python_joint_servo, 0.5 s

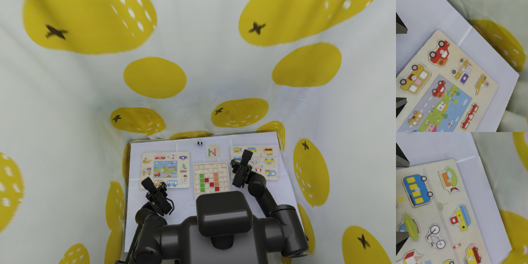R joints 12 -20 16 -129 -73 40 -82, 349 -198 90, 52 -25 -82, -43 -90 0, 79. L joints 43 28 4 -144 72 30 71, 239 306 91, 47 33 -82, 58 -82 0, 79. Camera 51 57 1249, 41 -1 -91, -7 -100 -2
right.servo_j([0.207, -0.352, 0.276, -2.254, -1.267, 0.705, -1.433])
right.gripper.move(0.079)
left.servo_j([0.759, 0.488, 0.075, -2.514, 1.253, 0.530, 1.244])
left.gripper.move(0.079)

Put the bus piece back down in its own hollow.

finish()
